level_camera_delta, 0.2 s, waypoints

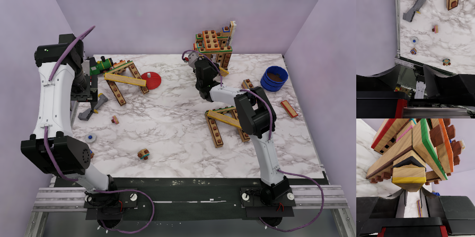R 179 749 704, 24 23 94, 60 -80 4, 31. L -340 603 381, -27 95 16, 95 24 17, 65. Camera 848, 0 88 48, 100 0 0

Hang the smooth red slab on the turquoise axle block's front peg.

R493500495500502500469 L500500500500500500499
